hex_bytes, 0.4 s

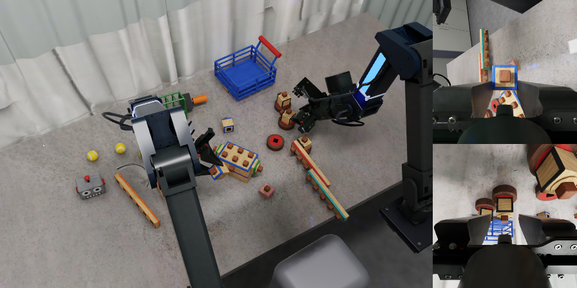R 235 966 812, -54 71 45, -65 0 -76, 46. L -8 872 567, 78 63 -4, -62 76 -20, 31. Camera 1037, 0 81 59, 100 1 0

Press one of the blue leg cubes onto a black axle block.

7FA7FC91280080080072A800800800800800800FF1
